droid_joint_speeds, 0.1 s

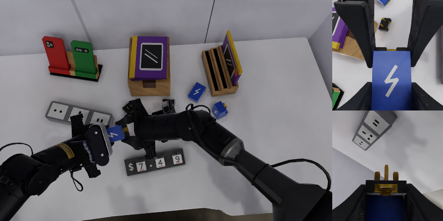R joints 37 98 -76 47 37 73, 305 56 169, 19 74 -64, -86 -19 -47, 38. L joints -32 73 -54 -10 34 59, 291 100 178, 50 -46 -73, -86 -20 -46, 36. Camera 100 -34 799, 37 -3 -93, -7 -100 0

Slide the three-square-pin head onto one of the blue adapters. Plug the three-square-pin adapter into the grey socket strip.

[0.11, 0.02, -0.04, 0.00, -0.01, 0.05, 0.73, -0.05, 0.00, -0.01, -0.04, -0.12, -0.03, 0.76]
